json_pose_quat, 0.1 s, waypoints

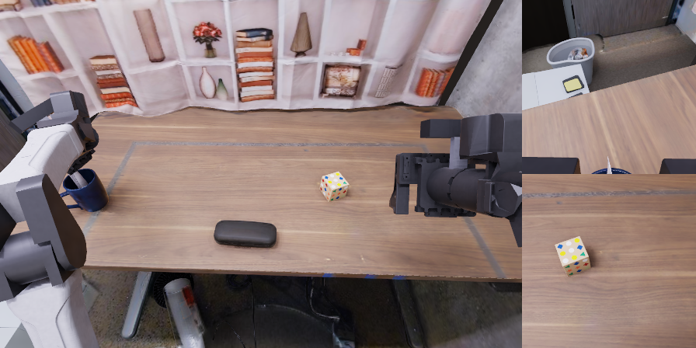R 337 -249 223, 73 -1 -69, -1 -100 1, 74. L 500 529 141, 29 77 -56, 94 -35 1, 12. Camera 16 32 636, 69 1 -72, 2 -100 0
{"right": {"position": [0.337, -0.249, 0.223], "rotation": [0.006, 0.918, -0.005, 0.396], "gripper": 0.074}, "left": {"position": [0.500, 0.529, 0.141], "rotation": [0.264, -0.723, -0.507, -0.387], "gripper": 0.012}}

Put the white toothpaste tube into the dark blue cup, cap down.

{"right": {"rotation": [0.006, 0.919, -0.004, 0.395]}, "left": {"position": [0.501, 0.525, 0.119], "rotation": [0.260, -0.728, -0.507, -0.381], "gripper": 0.000}}
